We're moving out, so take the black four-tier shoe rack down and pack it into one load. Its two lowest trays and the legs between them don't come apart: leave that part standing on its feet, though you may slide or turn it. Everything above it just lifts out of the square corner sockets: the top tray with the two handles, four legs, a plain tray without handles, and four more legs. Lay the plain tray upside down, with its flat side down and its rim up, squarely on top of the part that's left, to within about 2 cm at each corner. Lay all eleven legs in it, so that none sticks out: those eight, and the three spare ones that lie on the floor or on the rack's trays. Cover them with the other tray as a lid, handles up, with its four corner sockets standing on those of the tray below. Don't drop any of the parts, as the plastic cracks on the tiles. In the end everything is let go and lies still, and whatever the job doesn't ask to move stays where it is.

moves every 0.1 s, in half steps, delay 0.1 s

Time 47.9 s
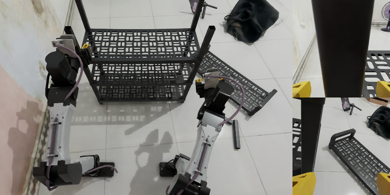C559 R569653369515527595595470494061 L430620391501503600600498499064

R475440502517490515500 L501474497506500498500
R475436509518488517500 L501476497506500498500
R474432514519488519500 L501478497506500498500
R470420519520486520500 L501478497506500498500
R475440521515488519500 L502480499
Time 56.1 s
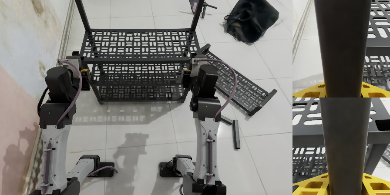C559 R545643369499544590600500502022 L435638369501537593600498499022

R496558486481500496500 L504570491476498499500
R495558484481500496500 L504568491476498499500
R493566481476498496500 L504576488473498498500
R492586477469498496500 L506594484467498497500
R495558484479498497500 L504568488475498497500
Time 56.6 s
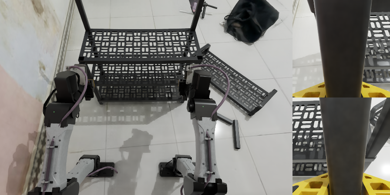C559 R543657365499559581600500502022 L436653366501553585600498499022

R493558485479498497500 L506568487475498497500
R494568483476498496500 L506578487473498498500
R491590478468498499500 L508600483466498498500
R495566484477500498500 L504576488473496498500
R495566484477500498500 L504574488473496498500
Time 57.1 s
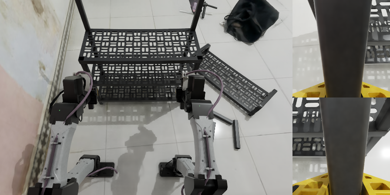C559 R542671362498571570600499503022 L437668363502566575600497500022

R494574483473500498500 L506584487468496499500
R492590477466500498500 L507602481461498499500
R494570483473502498500 L504582488469498500500
R495568482474502500500 L505578485469496500500
R495574477473502498500 L506584480468496499500
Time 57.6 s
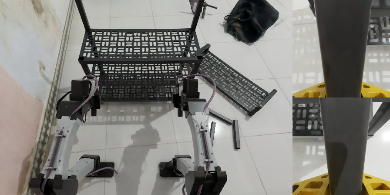C559 R540684358498582557600499504022 L438682360502578563600497501023

R494590473466502498500 L507600474462496500500
R492594472463502498500 L506606472460496500500
R494588473463502498500 L507602474461496499500
R493584471466502498500 L507600474461496499500
R494584473466502498500 L511600472461498499500
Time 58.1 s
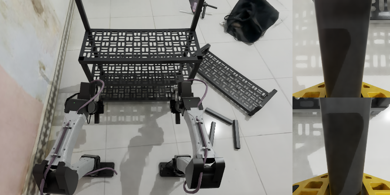C559 R539700354499592538600500503022 L439701356502589545600497502023

R493586474463502498500 L512600474460498497500
R494582475465502496500 L513592475462498496500
R493584474463502498500 L513590480462498493500
R493586474463502498500 L513592480462498493500
R495574477467500497500 L513578480467498493500
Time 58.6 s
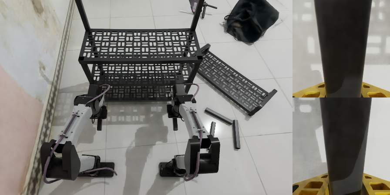C559 R538716350500599515600500503022 L440719351501597522600498504023

R495574482470500498500 L509580480468498494500
R494578487474500500500 L506580484470498493500
R495582489478500500500 L505586482473498496500
R495578484484500501500 L506580480478500495500
R494550487491498501500 L503554482486500497500
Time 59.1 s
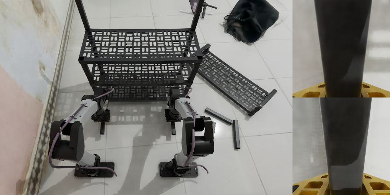C559 R537732348501600498600499502022 L441735349503600506600497504023

R494540487494498502500 L503546482489500498500
R495540492 L502546485491498496500
R495534489 L501540483491498496500
R496528486494498502500 L502534480489498498500
R495532484493498500500 L502528485491498496500
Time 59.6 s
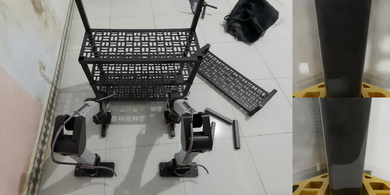C559 R537738348501600497600499502022 L441742348503600504600497504023

R496532483493498500500 L500524486492500498500
R496532483491498501500 L501522483491500496500
R496532483491498501500 L501522483491498496500
R496532483491498501500 L501522483491498496500
R497514495497498502500 L499508491494498499500
R496496505501500502500 L496494498497498499500
R496496505 L496494498
R497498507 L497494499
R497498507 L497494499
R497498507 L497494499
R497498507 L498494501
R497498507 L498494501
R497498507 L497494499
R497498507 L498494501
R497498507 L498494501
R497498507 L498494501
R499498506 L498494501
R498498504 L498494501
R498498504 L499494503
R498498504 L500494504
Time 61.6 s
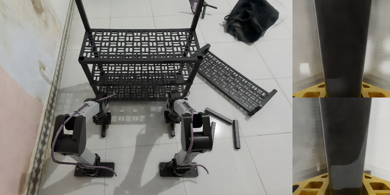C559 R537738348501600498600499502022 L441742348503600503600497504023

R498498504 L500496504
R498498504 L499496503
R498498504 L501498502
L502498503
L502498503
L501496502
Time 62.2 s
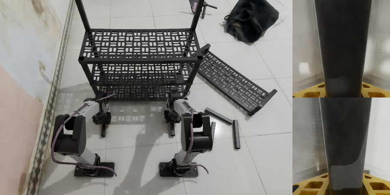C559 R537738348501600499600499502022 L441742348503600503600497505023

hold
R500500500498500501514 L502498503500500500514
R500500500500500500508 L502498503500500500508
L502498503
hold
hold
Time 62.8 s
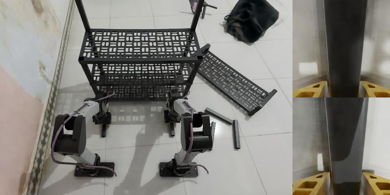C559 R537738349501600499600499502031 L441742349503600504600497505031

hold
hold
R500490500 L500488504502500499500
R500478504503500501500 L502474511504500500500
R500458507 L501454513506500498500
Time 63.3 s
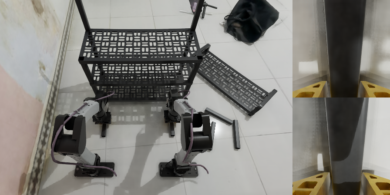C559 R537737349501600499600499502031 L441741349503600503600497505031

R500440507 L503438512509500499500
R500422507508498502500 L502422511513500499500
R501412509514498503500 L502416511513500499500
R503410508520498506500 L498414511522498498500
R504410507526498507500 L497414514531496500500
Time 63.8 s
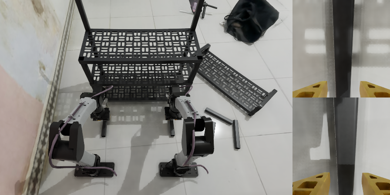C559 R537726349500600501600500502031 L441728350503600507600496505031

R507414500534496509505 L493412511538496500506
R511418495539496509505 L491412513543494501506
R515418490540496508507 L491406515548496500506
R517424487539496506500 L487400520552496500500
R521418492541498505505 L484396524553496502505
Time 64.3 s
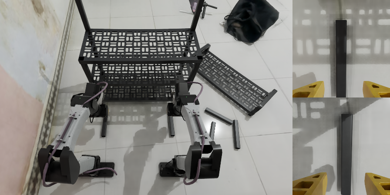C559 R537707351495596527600504504038 L441709352505594532600493504038

R519410497543500504500 L483390525553496504500
R520398502546502502500 L481386526551498506500
R520386509548504500500 L478382526550498508500
R521372518549506499505 L478376526550500508505
R523368521549506499505 L478372526551500510505
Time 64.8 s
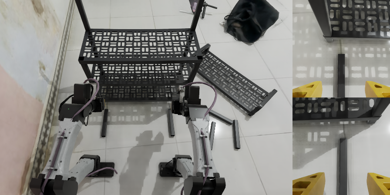C559 R541687352494583555600505503042 L439685358505577563600491502043

R523368525548506498505 L479368527550498511505
R523368528547508499500 L479366527549496509500
R520368535546506497505 L478366533547494510500
R522370538544506498500 L478366536546494509500
R521378548539506499505 L477370546543492508507
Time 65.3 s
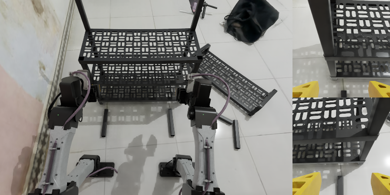C559 R544660360497559581600503501050 L437656365503551586600494500048

R521386555536506501500 L475378554540492508507
R520390561535504499505 L475390565535492506507
R521394567533504500500 L477394572534492505500
R522398571532502498506 L478402585533494503506
R524402579532502498504 L480412596530494502500
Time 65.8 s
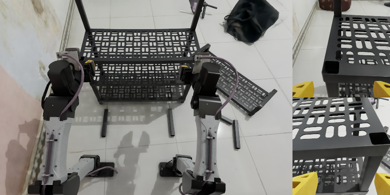C559 R547636374499535594600502500058 L434628378499523597600495502059

R523426578526500500500 L484440593523496502500
R522444571519500500500 L488462588517500504500
R520456568516500499500 L487472584514502503500
R515466542512502500500 L490478556509502504500
R518474543512502500500 L494488558509502504500
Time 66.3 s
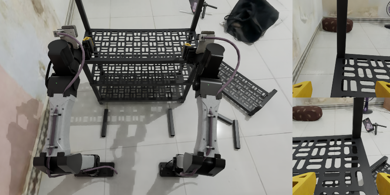C559 R549623391498519598600501502060 L431616397497509600600495503062

R523474554512502500500 L494490568510504505500
R524472572513500499500 L490492585510504505500
R522488553507502500500 L491506565503504505500
R523498554507502500500 L491512565503504505500
R524494560509502499500 L492504569508504505500
